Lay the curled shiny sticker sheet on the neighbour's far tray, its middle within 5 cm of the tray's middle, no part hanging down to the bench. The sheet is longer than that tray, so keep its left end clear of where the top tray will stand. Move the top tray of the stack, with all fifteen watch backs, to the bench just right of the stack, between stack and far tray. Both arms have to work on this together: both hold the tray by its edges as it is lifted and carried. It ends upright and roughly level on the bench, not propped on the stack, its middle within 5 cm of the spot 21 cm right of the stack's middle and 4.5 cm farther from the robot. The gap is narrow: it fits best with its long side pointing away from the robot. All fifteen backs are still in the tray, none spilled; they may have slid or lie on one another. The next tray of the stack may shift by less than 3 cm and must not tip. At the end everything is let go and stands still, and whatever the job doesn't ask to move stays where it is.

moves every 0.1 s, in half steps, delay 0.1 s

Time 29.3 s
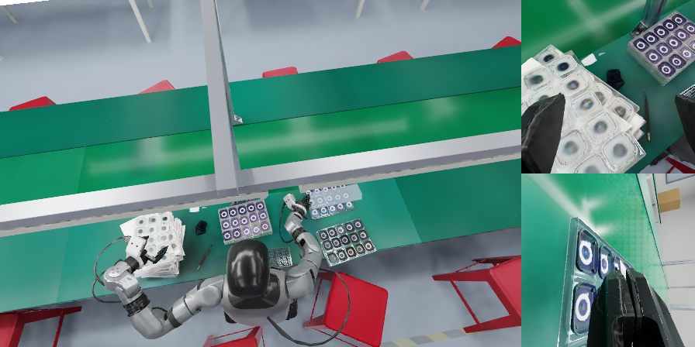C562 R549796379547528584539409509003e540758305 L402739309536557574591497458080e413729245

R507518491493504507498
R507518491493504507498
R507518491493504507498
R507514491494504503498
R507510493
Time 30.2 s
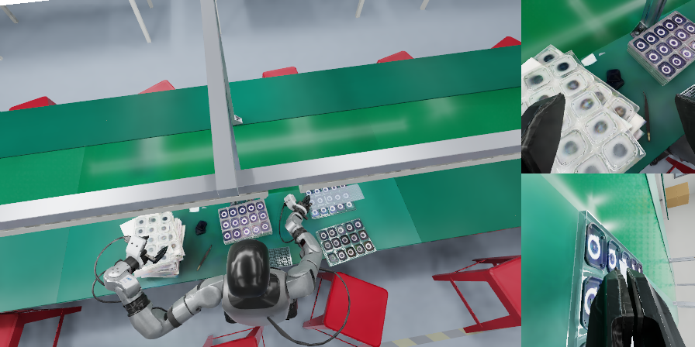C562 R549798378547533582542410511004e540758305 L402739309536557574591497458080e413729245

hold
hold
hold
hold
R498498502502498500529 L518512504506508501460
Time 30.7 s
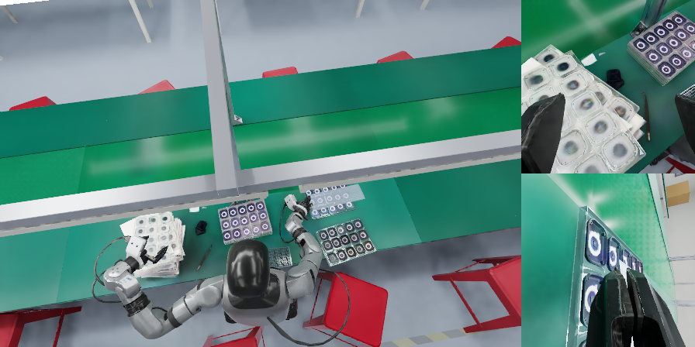C562 R550799377548533581542410512004e540758305 L402739309536557574591497458080e414730244

R498498502502498500529 L533522508512516502460
R497490506504498499521 L562540516523530507462
R497484510506498499500 L582552522529538510481
R499484510505498505500 L601562527534544514492e526562483
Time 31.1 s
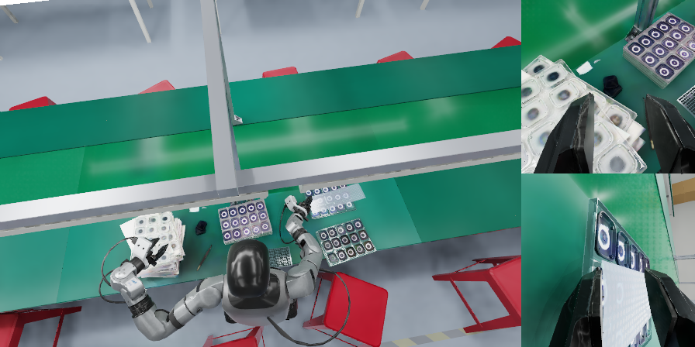C562 R550801376547535581544411513031e541758304 L409745311543549576585505448031e416737243

R500484512507496511500 L613566530536548521500e527560491
R492490501504498515500 L617566533535550527500
R477498487500498516500 L618564537534550533500
R471494476496500516500 L618564537529550540500
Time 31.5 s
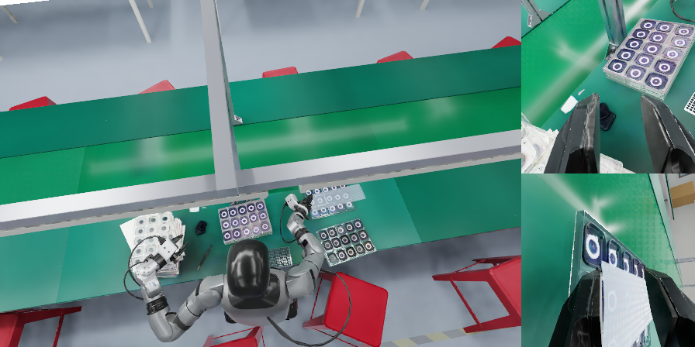C562 R548799377544536583549414512031e543758303 L427756317557540572566529431029e419747243

R471482476498502514500 L620562537527548544500
R470486480501490520500 L620558537522550549500
R470494484506478529500 L619554535518550553500
R468498486509466541500 L609548532514548552500
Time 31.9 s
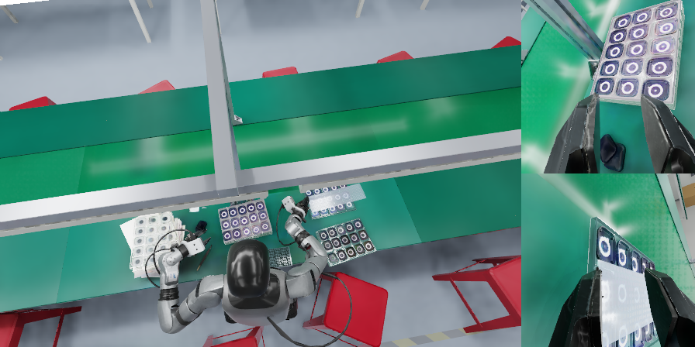C562 R545797373536540584556418514031e548758299 L446766325563548561533554423029e418752251

R451496488510460550500 L597544526510544550500
R445490487507458557500 L582540520504538545500
R443486485503460559500 L573536515503532541500
R444480483494464564500 L563534510501528536500
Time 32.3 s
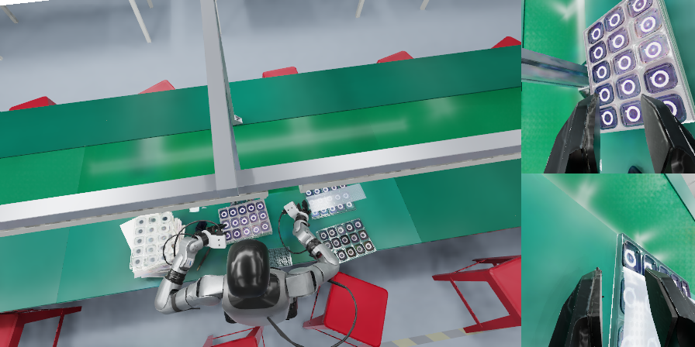C562 R538797369503544590573437528031e556756292 L460771331560563550497564423029e413750266

R442476481488470565500 L558532507499528536500
R442472481480480566500 L554532507499528538500
R442472479474486565500e508500485 L552532507499528540500
R442472481466494564500e501502496 L556532505501532542500
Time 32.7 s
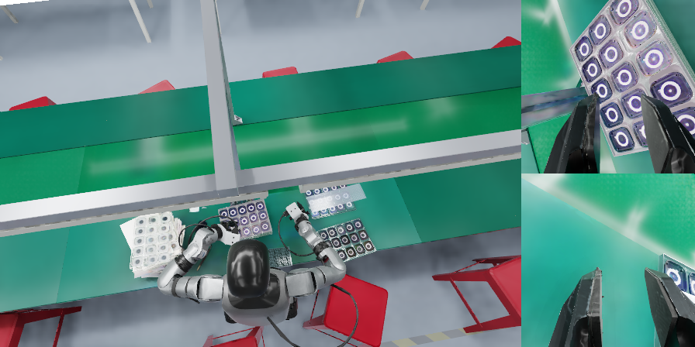C562 R527794366473549583584470545031e559754289 L470775334553574542471562427029e415750282

R442474483460500561500 L558532507502534547500
R435476488455504557500 L559534510503538553500
R426476493451506554500 L559534510505540559500
R419482500446508548500 L559534512506540563500
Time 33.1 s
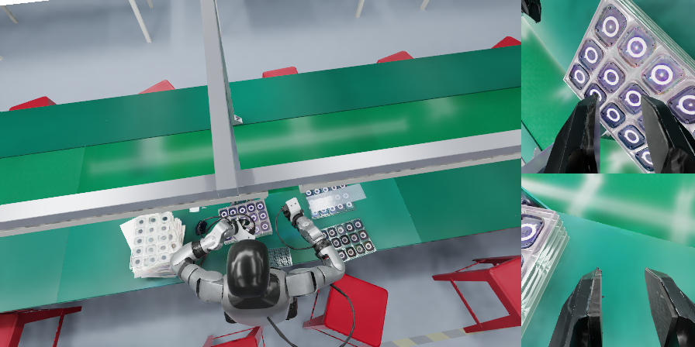C562 R516790364456556570588510547031e557754293 L482779336539586533440551438029e425750299

R419490506440510543500 L557530511508542564500
R424500509439510533500 L553526513508540562500e589452576
R428506509442510527500 L549522512509540558500e589444564
R445508507453508518500 L539520509506534551500
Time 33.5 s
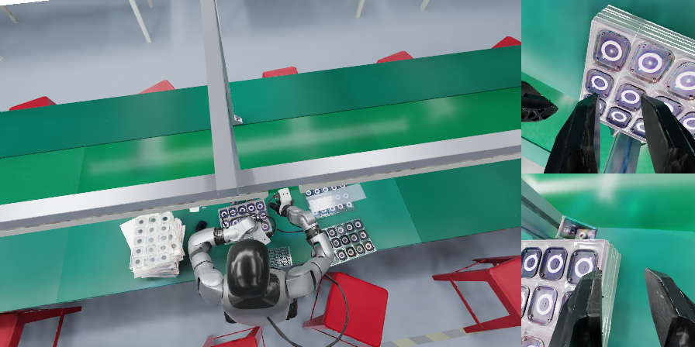C562 R502788367448567553586540533031e549753304 L492782339515594531413527459029e440746312

R457506507464508514500 L534520504503528543500
R471504504475506509500 L525510507504522531500
R473500503483504510500 L517502510505516523500e544456516
R484496502491502509500 L511496507504510513500e525462513
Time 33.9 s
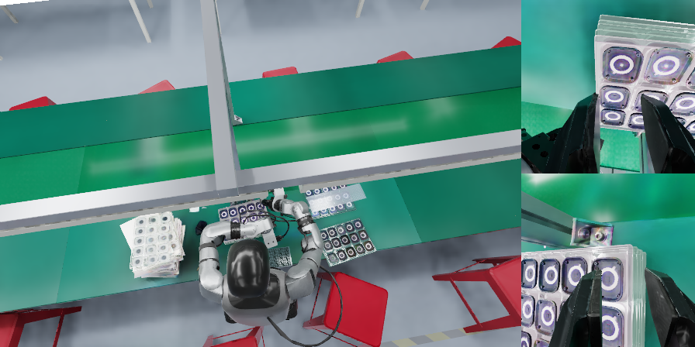C562 R497790368447573543585548522031e542751310 L497786339500595530404508473029e450741317

R488492500495502507500 L505494505503506506500
R490488501499500506500 L504496501
R490486501501498506500 L505490505
R490486501501498506500 L505488507
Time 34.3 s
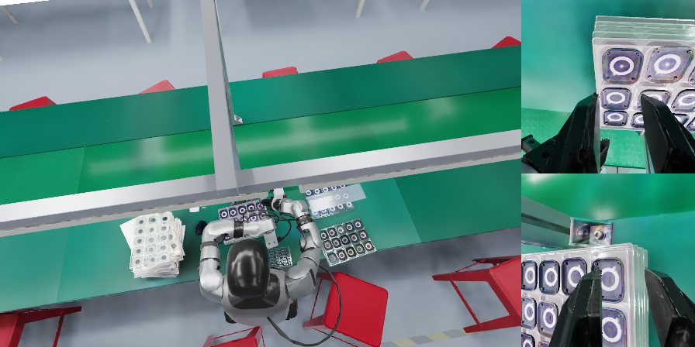C562 R497791368448574542585549520031e541751311 L498787339498596529404505474029e452738318

R490486501501498506500 L505488507
R492488501 L505490505
R494492501 L504494502
R496496501 L502496500
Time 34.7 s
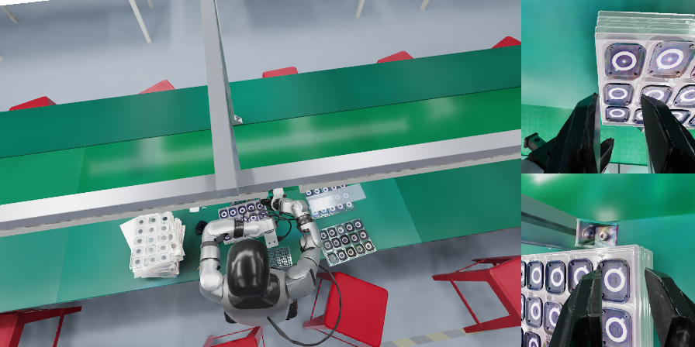C562 R495790368446573542584550521031e541751311 L498786340498595531403506475029e453738318

hold
hold
hold
hold
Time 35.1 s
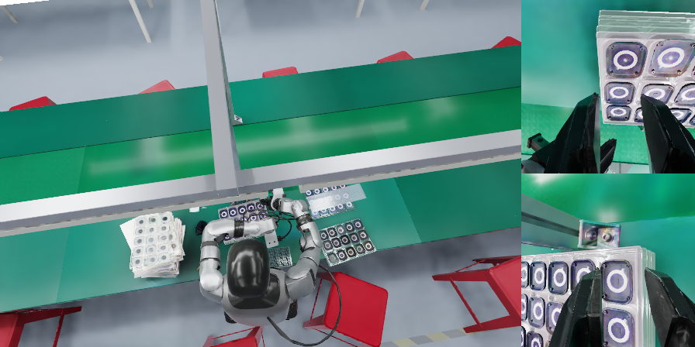C562 R495789368445572542584551521031e540750311 L498785339498595531403506476029e454737318

R500508500 L507510505497500506500
R500516502 L515522510496500514500
R500528502 L518536514496498518500
R500538500499502496500 L514542518496498518500
R502536500 L506542515496498514500e543494495
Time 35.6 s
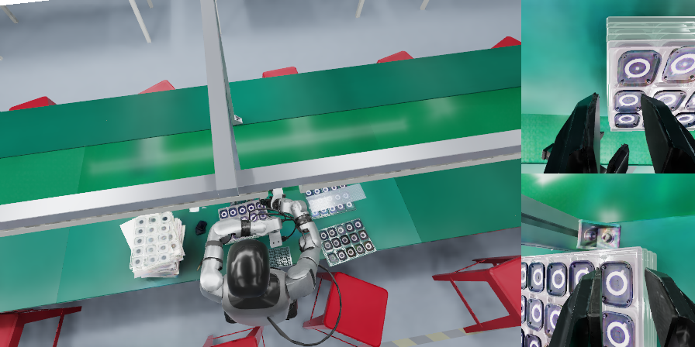C562 R494792369444571543583552521031e540751311 L503790341491595529403498477029e460738318

R504536499 L498540512499498510500e531494496
R506532497 L495534505499498506500
R504530497 L494530503
R506524497 L494522503
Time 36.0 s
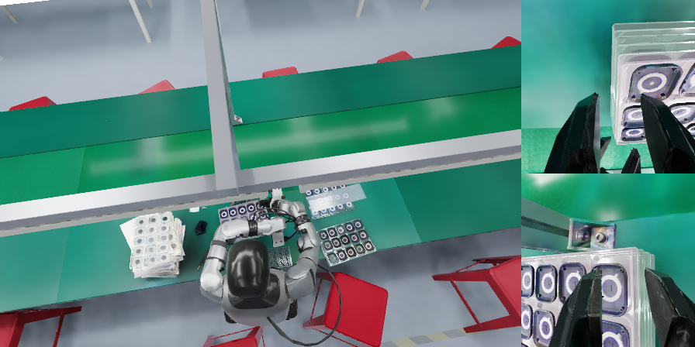C562 R494795369445571543583552521031e538752311 L503795342488595529403494477029e465738317

R504522497 L496518501
R504516497 L496514499
R505514495 L496512499
R505512495 L496508501
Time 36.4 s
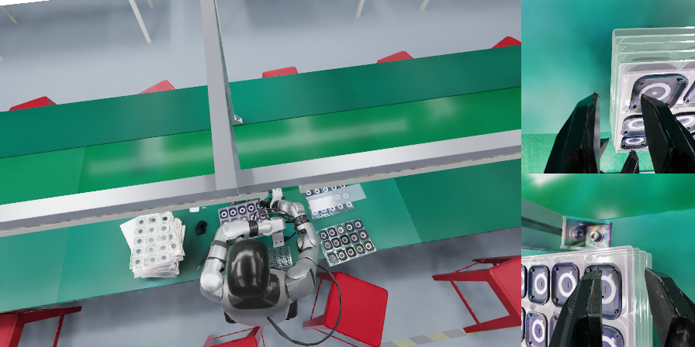C562 R494797369445572543583552520031e538752311 L503797342488595528403494476029e465738317

R505512495 L496506501e504494501
R502510496 L496506501
R502510496 L496506501
R502508496 L496504501
